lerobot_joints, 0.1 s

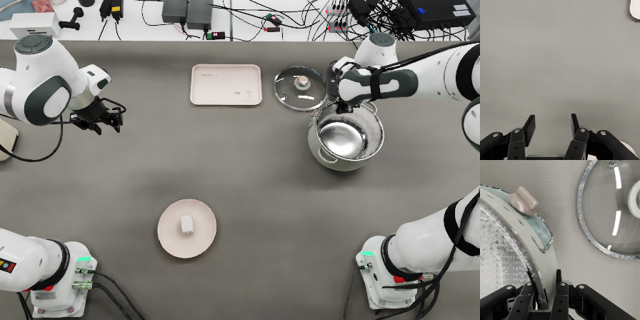R joints -2 16 10 -128 -6 144 -74, 545 -436 102, 1 -1 -100, 100 -3 1, 22. L joints -19 -23 -3 -149 -3 127 -27, 373 368 247, 1 -3 -100, 12 -99 3, 54. Camera -77 -10 1032, 40 -3 -92, -2 -100 3
{"right_j1.pos": -2.2, "right_j2.pos": 16.3, "right_j3.pos": 10.4, "right_j4.pos": -127.6, "right_j5.pos": -6.5, "right_j6.pos": 143.9, "right_j7.pos": -73.6, "right_grip.pos": 25, "left_j1.pos": -19.0, "left_j2.pos": -23.0, "left_j3.pos": -2.7, "left_j4.pos": -148.9, "left_j5.pos": -2.8, "left_j6.pos": 127.0, "left_j7.pos": -26.8, "left_grip.pos": 61}

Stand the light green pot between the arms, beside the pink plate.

{"right_j1.pos": -2.8, "right_j2.pos": 14.0, "right_j3.pos": 11.3, "right_j4.pos": -125.9, "right_j5.pos": -4.3, "right_j6.pos": 139.2, "right_j7.pos": -75.2, "right_grip.pos": 0, "left_j1.pos": -18.4, "left_j2.pos": -20.8, "left_j3.pos": -2.6, "left_j4.pos": -147.1, "left_j5.pos": -1.4, "left_j6.pos": 125.9, "left_j7.pos": -27.5, "left_grip.pos": 61}
